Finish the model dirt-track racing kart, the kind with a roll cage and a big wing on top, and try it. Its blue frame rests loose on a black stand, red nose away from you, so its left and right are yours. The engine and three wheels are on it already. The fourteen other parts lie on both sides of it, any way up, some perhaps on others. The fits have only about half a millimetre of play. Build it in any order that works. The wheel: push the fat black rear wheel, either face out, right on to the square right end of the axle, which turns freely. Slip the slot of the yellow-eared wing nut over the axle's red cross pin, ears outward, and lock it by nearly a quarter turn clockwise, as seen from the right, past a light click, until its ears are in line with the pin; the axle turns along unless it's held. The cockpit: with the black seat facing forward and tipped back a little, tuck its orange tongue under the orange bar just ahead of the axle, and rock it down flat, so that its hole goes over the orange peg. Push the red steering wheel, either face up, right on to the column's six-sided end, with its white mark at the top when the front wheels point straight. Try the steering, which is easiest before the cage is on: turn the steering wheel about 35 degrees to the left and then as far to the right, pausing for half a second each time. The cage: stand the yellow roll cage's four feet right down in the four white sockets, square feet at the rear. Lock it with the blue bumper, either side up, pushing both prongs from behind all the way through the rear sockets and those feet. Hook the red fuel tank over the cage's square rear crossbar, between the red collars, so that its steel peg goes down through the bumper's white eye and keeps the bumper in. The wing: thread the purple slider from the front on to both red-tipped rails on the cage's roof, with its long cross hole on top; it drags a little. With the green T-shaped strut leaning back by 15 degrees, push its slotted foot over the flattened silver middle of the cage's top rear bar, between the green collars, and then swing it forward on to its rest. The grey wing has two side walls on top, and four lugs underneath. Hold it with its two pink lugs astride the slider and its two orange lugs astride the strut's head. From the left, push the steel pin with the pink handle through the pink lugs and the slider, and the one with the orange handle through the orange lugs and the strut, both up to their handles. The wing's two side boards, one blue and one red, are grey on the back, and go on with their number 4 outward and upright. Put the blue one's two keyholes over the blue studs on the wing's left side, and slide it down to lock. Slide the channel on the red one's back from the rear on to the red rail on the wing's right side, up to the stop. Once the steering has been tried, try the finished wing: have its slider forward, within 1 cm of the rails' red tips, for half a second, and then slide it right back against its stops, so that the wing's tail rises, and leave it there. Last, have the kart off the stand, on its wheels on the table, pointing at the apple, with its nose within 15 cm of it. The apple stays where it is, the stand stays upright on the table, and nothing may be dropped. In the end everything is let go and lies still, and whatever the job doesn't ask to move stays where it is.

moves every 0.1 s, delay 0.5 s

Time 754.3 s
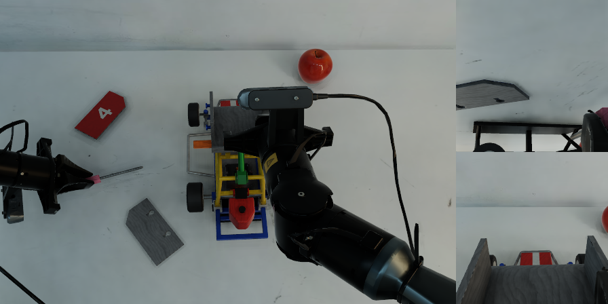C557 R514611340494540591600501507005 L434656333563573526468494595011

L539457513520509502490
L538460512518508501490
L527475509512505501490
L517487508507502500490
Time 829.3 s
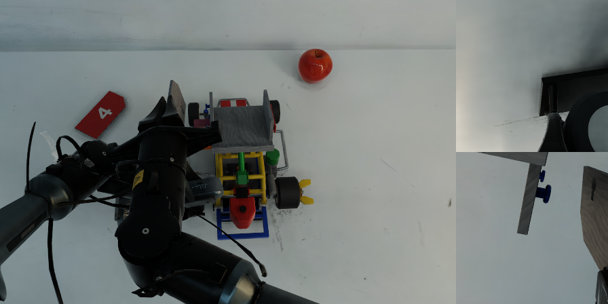C557 R478601335494522597403521490004 L486656324560578518494482598054

R511497502
R508497502
R508496503499500504498
R509495503499501507498
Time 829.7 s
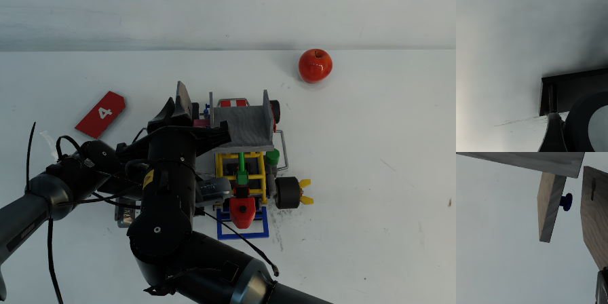C557 R481601335494522597403521489004 L486656324560578518494482598054

R508495502499501507498
R508497502499501510498
R509499501499502512498
R510500502498503515498
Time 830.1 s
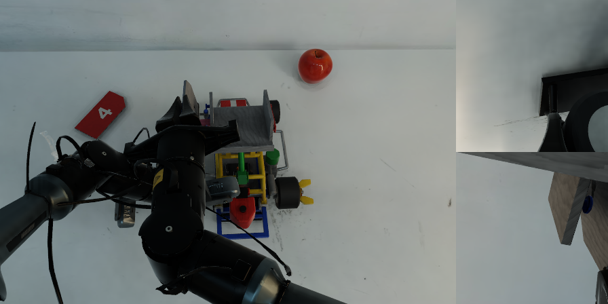C557 R483601335494522597403521489004 L486656324560578518494482598054

R509499502499503513498
R507498502499501509498
R506498501500500505498
R504498501
